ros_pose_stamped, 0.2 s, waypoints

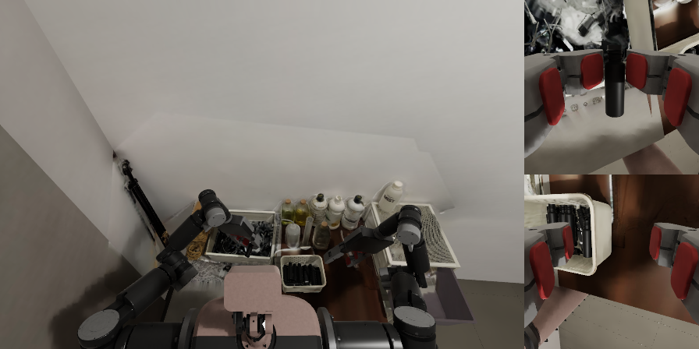R 355 -334 154, 4 37 -93, 0 -93 -37, 95. L 436 43 151, 6 -31 -95, -37 -89 27, 17. Camera -126 -27 1223, 69 2 -73, 0 -100 -2
right_pose: {position: {x: 0.3552, y: -0.3339, z: 0.1537}, orientation: {x: -0.982, y: 0.006, z: -0.020, w: 0.188}}
right_gripper: {position: 0.0949}
left_pose: {position: {x: 0.4361, y: 0.0431, z: 0.1512}, orientation: {x: 0.970, y: -0.181, z: 0.060, w: 0.150}}
left_gripper: {position: 0.0174}

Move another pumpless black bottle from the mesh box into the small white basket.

right_pose: {position: {x: 0.3533, y: -0.3351, z: 0.1521}, orientation: {x: -0.982, y: 0.004, z: -0.017, w: 0.186}}
right_gripper: {position: 0.0947}
left_pose: {position: {x: 0.3978, y: -0.0031, z: 0.1537}, orientation: {x: 0.971, y: -0.118, z: 0.058, w: 0.199}}
left_gripper: {position: 0.0166}
